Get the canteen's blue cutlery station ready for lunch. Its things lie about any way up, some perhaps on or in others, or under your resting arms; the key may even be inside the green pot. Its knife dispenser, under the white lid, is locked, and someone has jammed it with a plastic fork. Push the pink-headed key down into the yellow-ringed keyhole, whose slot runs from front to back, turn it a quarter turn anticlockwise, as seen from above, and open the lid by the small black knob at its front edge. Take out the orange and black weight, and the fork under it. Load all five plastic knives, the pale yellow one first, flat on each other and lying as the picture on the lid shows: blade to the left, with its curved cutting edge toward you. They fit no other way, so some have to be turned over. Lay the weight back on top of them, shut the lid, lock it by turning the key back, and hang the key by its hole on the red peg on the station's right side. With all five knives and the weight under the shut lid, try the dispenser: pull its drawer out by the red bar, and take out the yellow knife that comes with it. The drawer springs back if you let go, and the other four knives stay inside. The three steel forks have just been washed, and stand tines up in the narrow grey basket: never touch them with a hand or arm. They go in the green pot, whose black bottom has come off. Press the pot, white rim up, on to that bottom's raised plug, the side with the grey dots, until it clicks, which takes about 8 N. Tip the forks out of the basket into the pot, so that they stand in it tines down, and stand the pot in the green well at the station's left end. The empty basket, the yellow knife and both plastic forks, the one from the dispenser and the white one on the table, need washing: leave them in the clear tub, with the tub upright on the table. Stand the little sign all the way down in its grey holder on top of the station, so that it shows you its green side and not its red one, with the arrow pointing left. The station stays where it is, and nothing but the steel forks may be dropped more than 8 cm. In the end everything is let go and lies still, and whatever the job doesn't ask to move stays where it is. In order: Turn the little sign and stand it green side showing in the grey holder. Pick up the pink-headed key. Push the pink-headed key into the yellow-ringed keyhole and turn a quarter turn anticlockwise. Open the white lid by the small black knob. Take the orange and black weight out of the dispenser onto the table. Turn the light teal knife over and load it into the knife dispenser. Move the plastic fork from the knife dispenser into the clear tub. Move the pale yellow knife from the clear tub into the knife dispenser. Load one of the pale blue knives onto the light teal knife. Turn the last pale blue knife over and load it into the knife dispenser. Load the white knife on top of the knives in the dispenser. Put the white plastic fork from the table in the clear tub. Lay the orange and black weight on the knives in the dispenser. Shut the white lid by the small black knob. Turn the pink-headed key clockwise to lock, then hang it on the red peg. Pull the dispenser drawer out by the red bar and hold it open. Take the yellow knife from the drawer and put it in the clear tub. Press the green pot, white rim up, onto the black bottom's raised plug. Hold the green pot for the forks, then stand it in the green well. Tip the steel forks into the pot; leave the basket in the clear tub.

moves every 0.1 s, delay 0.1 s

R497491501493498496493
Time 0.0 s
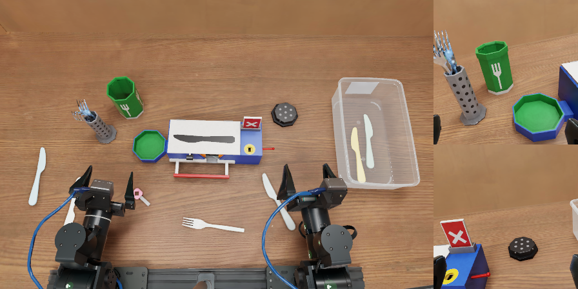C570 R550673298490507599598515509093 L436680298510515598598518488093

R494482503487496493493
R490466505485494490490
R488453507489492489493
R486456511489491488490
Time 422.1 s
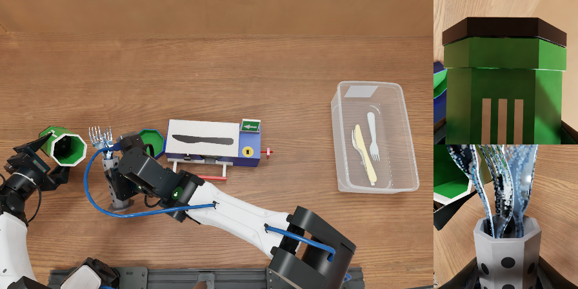C570 R438675294420555526559561553037 L407674312530541586459424550072

R515471466486493507490 L528510507501510500490
R516473467486493507490 L529510507501512500490
R516469463484492509490 L532514505500516498490
R519469458481491508490 L534514504502520499490
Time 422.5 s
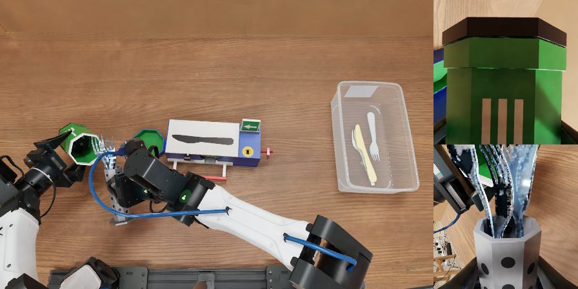C570 R442671286418556514555569546037 L415678315540540583464424554072

R523470453478490508490 L537513503504524500490
R523469452476490508490 L538510502506525500490
R516473464483492508490 L525501502507518501490
R510479477490495507490 L523497502509519501490
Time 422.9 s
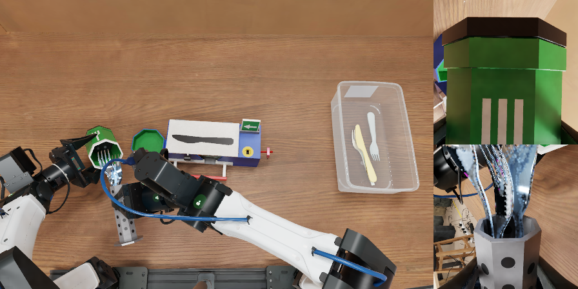C570 R447667276417555495551579533037 L427685315558539571473427563072

R506485486496497505490 L523496503509520500490
R506487490498498504490 L520495504509518500490
R506486492500498504490 L518492504511517501490
R506486492500498504490 L516489504511516501490
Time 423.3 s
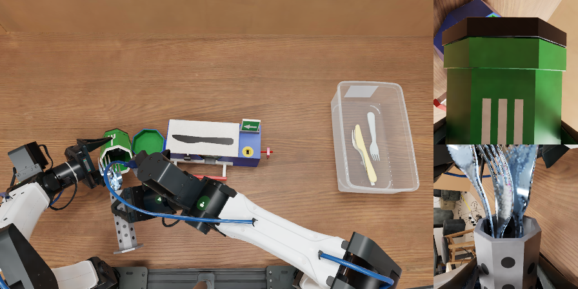C570 R448665273416553490549582529037 L434689314571537560482427566072

R505488494500499504490 L516490504510516500490
R503492496 L511490505510512500490
R501498498 L506485505510508501490
L503481504509505501490
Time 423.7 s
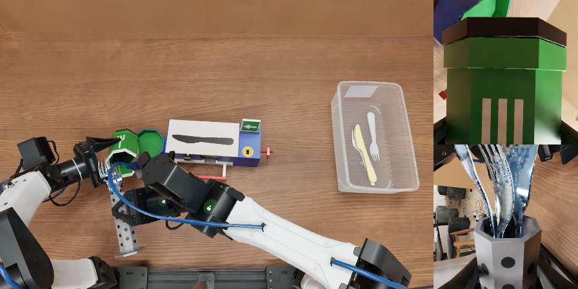C570 R450662271414551489546584530037 L439689313578535552489426566072

L502480504508504500490
L502478503507503500490
L502476503507503500490
L502476503508502501490
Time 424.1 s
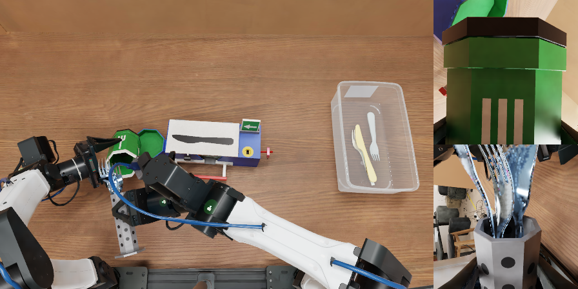C570 R450662271414550489546584529037 L440688312580534550490426566072

L501477505509502501490
L501479505508502501490
L501482505507502501490
L501482505507502501490
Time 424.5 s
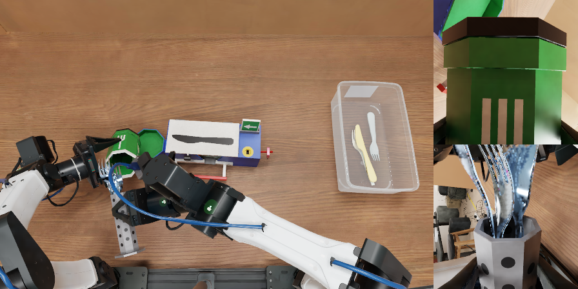C570 R450662271414550489545584529037 L440687312580534550490425565072

L501482505507502501490
L501484504506502500490
L501490502504501500490
L501496501
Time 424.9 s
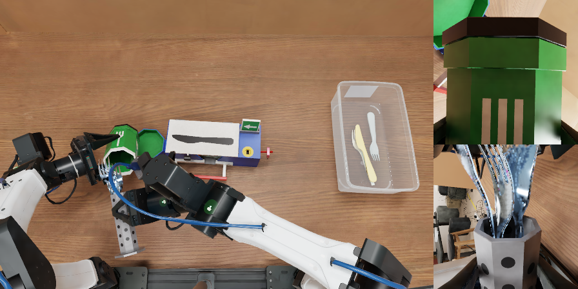C570 R450662271414550489545584529037 L440683313580532551492422562072

hold
hold
hold
hold
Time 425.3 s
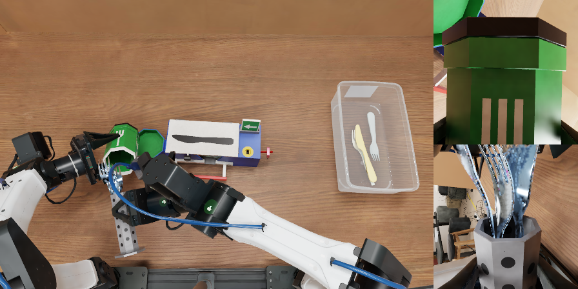C570 R450662271414550489545584529037 L440682313580531551492421561072

hold
hold
hold
L499495497
L497489495
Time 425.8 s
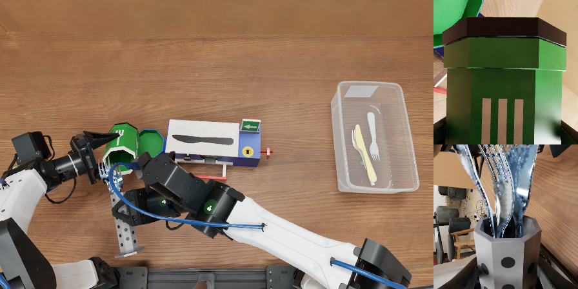C570 R450662271414550489546584529037 L440682313580531551492421561072

L496483494
R499500500 L494479497503500502490
L492479498505499502490
R499500499499500499490 L492480498505499502490
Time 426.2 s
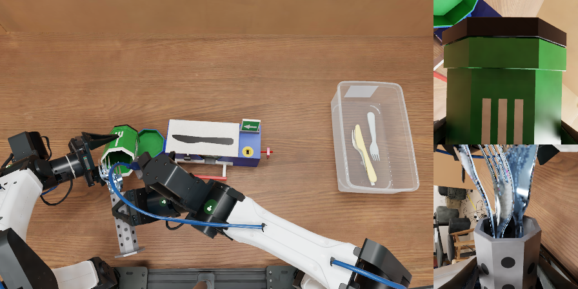C570 R450662271414550489546584530037 L441677311581532549491423564072

L493480497505499502490
R499499500498500499490 L494480497505500502490
R499499500497500498490 L494480498506500502490
R499497500496500498490 L495481499507499502490
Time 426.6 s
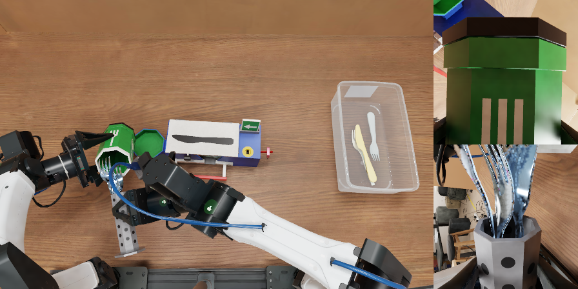C570 R450663271415551489547584528037 L440671309581532550492422562072

R497493501495500500490 L495485499507499502490
R495489502494499501490 L496487498507499501490
R494488502493499501490 L496492497506499501490
R494490502492499500490 L497494496505499501490
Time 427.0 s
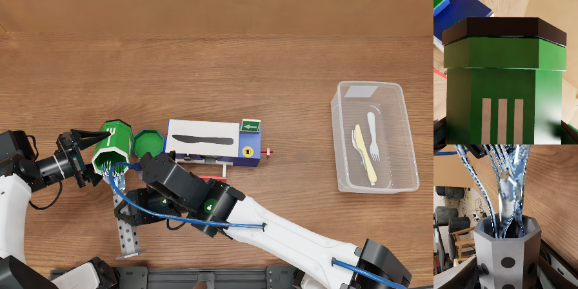C570 R451663271416552487549584524037 L440667308580530552494418557072

R494493502491499499490 L498498494
R494495502491498499490 L498502492500499499490
R494497502493498499490 L498505492
R495498501493499499490 L499507491
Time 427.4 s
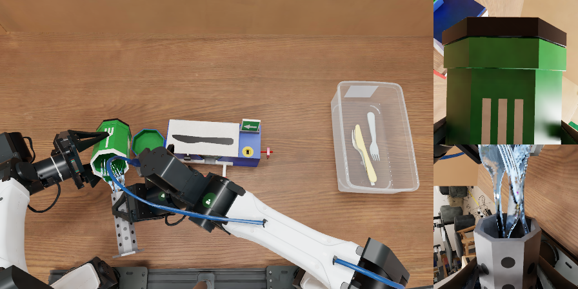C570 R450660271416552484549585519037 L440664307580529553495416554072

R495498501493499499490 L499508490497499498490
R495497502493499499490 L500508489496499498490
R495498502494499499490 L500508492497499498490
R495499501496499500490 L499508494
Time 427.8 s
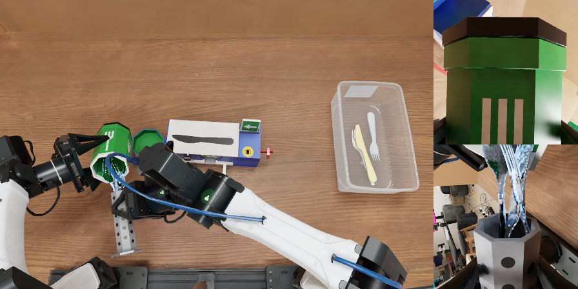C570 R450659271417552482550585515037 L441665305580530552494417556072

R495499501497498500490 L498508495
R495500501497498500490 L498508496
R495500501497498500490 L498507496
R496500501 L498507496
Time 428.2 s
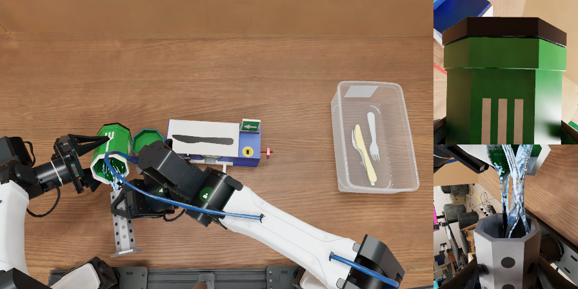C570 R450659271417552480551585513037 L441665305580530552494417555072

R498499500 L499506497
L500504498
L500503499
hold
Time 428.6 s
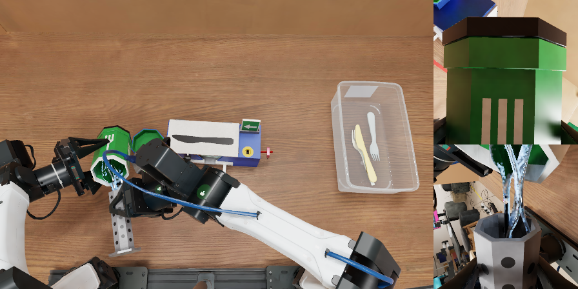C570 R449659271417552479550585512037 L440666304580530553493418557072

hold
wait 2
R500499501496500499490 L501503499497500500490
R501497502491500498490 L503505498495500499490
R501496503488500497490 L504507497494500499490
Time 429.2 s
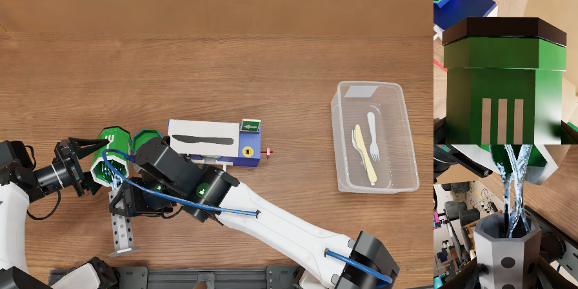C570 R449659272418552477552585510037 L440666303580529553493418557072

R501494502486499497490 L505508497492500499490
R501493500486499498490 L505509497491500500490
R501493500485499499490 L505509496491500500490
R501494499485499498490 L507510496491501500490
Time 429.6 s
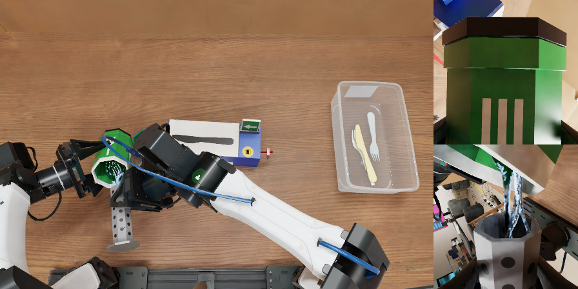C570 R450658274420553471556583498037 L441668303580531552491421561072

R501495500484499498490 L507510496491501500490
R501495500484498498490 L507509496491501500490
R501494500484498498490 L507509496490500500490
R501494499484498498490 L506509496491500500490
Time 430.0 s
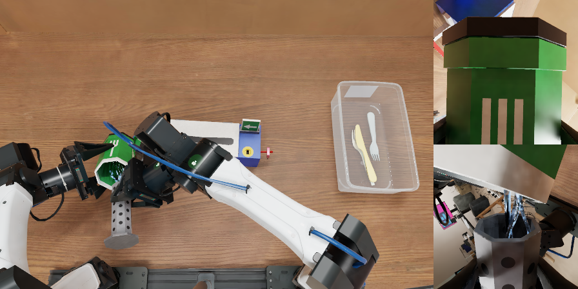C570 R450657275422551463559579484037 L442669302580533550490425565072

R501494499485498499490 L506509496491500500490
R501494499484498499490 L506508496492500500490
R501495500484499499490 L506507496492501500490
R501496500484499498490 L506506497493501500490
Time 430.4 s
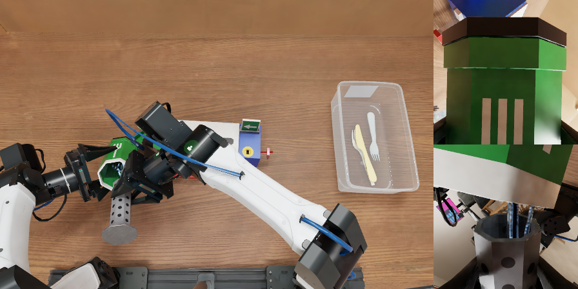C570 R451655277424547455562574472037 L443672301581535548489430570072

R502497501484499498490 L506505497494501500490
R501497502484499498490 L506506497494500500490
R501498502484499498490 L506506497493500500490
R501498501484498498490 L506505497494501500490
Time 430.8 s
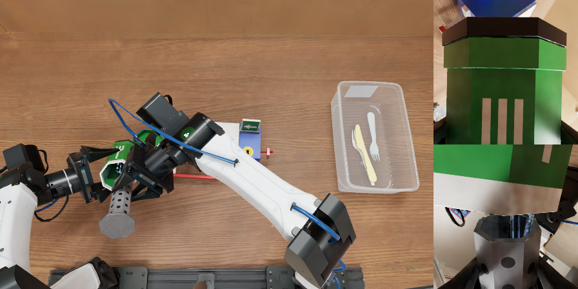C570 R451654278425542449564566461037 L445673300581536546489433574072

R501498501484498498490 L506503498495501500490
R500497502486499499490 L506503498495501500490
R500497502487499500490 L506504497495500500490
R501498500489499500490 L505504498495500500490
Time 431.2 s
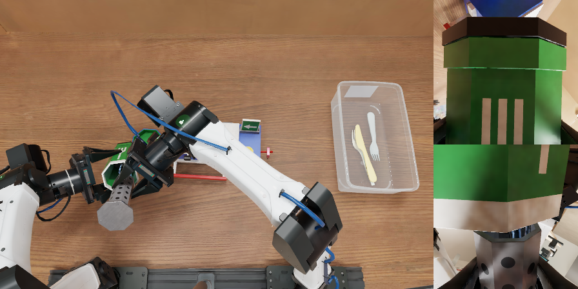C570 R451654280427537443567557452037 L445674299582537544488436576072

R501499500490499500490 L504503498496500501490
R501496496493499500490 L504501499497501501490
R501493493495499501490 L504502499497501501490
R502488488496499501490 L503502498495501501490
